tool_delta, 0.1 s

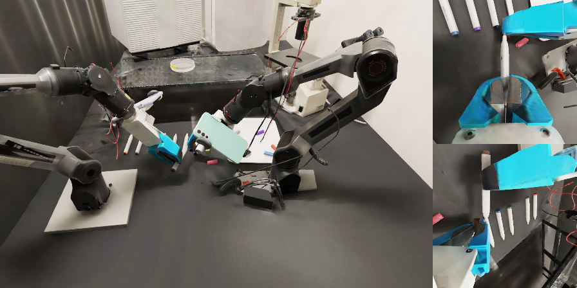R -79 525 641, -59 78 23, -74 -63 23, 9. L -121 505 559, 55 83 9, 82 -51 -25, 10. Camera 569, -1 62 78, 100 1 0

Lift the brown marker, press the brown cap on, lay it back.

R500503499498499501491 L498499500500497501490
